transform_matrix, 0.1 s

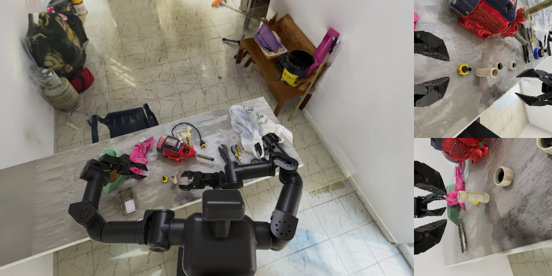R 297 211 133, 13 83 -55, -99 16 0, 47. L 346 420 102, 0 -71 -71, -100 0 0, 32. Camera -86 39 1337, 48 2 -88, 3 -100 -1
right matrix: -0.087 -0.988 0.129 0.297 -0.542 0.155 0.826 0.211 -0.836 0.002 -0.549 0.133; gripper: 0.047
left matrix: -0.002 -1.000 -0.005 0.346 -0.707 0.005 -0.708 0.420 0.708 0.002 -0.707 0.102; gripper: 0.032

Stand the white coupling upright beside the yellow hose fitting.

done
